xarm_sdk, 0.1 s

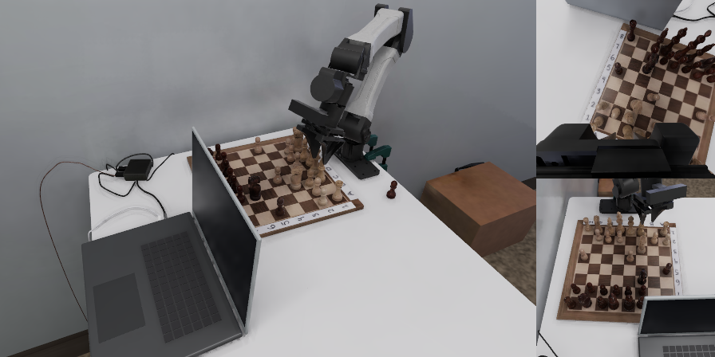R 157 76 103, 43 12 -90, 32 -95 3, 33. Camera 584 732 644, -31 -72 -62, -92 39 0
arm.set_servo_cartesian([157.0, 76.4, 102.7, 178.3, -26.3, 19.1])
arm.set_gripper_position(383)

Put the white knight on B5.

arm.set_servo_cartesian([198.1, 65.0, 113.6, 179.6, -28.8, 7.7])
arm.set_gripper_position(384)
